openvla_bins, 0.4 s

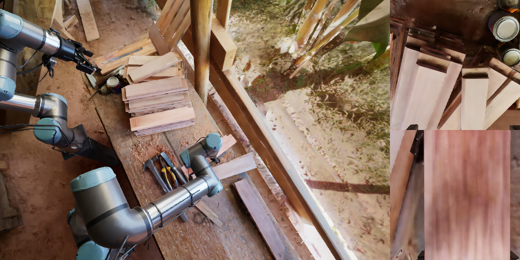R 80 143 1102, 0 31 95, -59 -77 25, 72. L -422 -285 829, 40 5 91, -50 -82 27, 88. Camera 1100, 0 -31 -95

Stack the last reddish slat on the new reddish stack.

127 114 84 128 128 128 93 128 128 128 128 128 128 255
